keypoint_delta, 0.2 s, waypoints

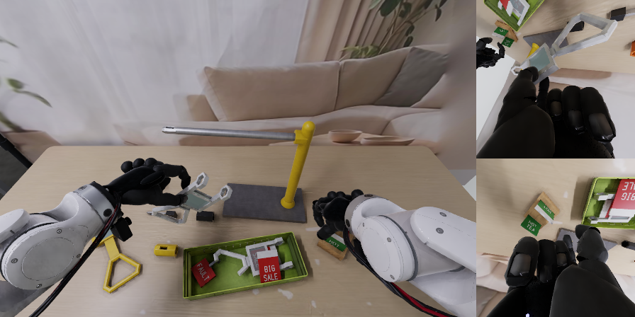R 190 489 244, -42 91 -7, -36 -23 -90, 19, tips -7 -137 198, 10 -161 199, -4 -123 119, -5 -129 104, 21 -117 96. L -112 384 280, 87 50 1, -2 1 100, 8, tips -6 146 201, 10 156 184, -4 127 108, 4 136 94, 15 128 80. Camera 622, -1 72 70, 100 1 0

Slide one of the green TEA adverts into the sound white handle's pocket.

R533500479525501546508511542t501499500i500501499 L500500500500500492500500508t499500500i500500500
